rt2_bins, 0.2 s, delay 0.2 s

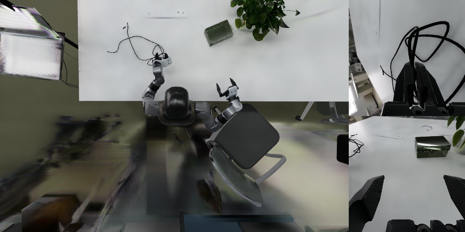R 164 -285 166, 89 35 -29, 35 -94 -3, 82. L 348 123 81, 74 7 -67, -65 -21 -73, 3. Camera -4 17 1333, -3 0 -100, 0 -100 0

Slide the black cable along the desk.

0 128 128 128 128 128 128 0 128 127 122 131 131 138 255
